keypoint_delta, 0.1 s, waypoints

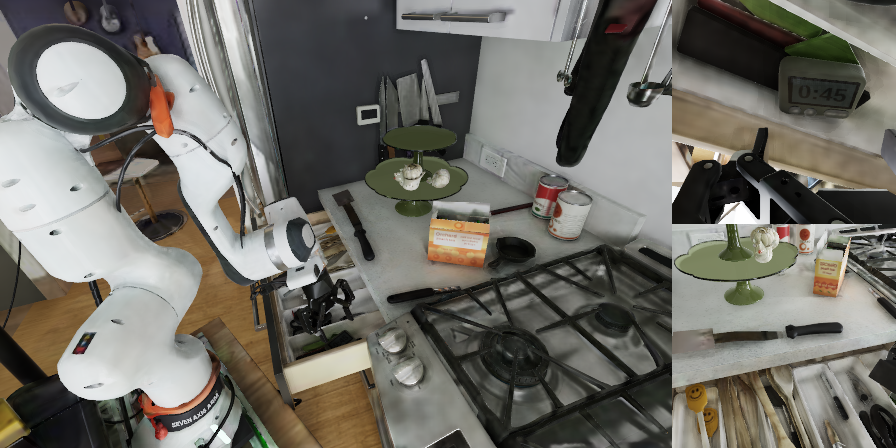R -61 661 517, 29 91 -30, 73 -1 68, 83. Camera 592, -6 56 83, 100 10 0

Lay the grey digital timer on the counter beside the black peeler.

R503530503491501504492504502
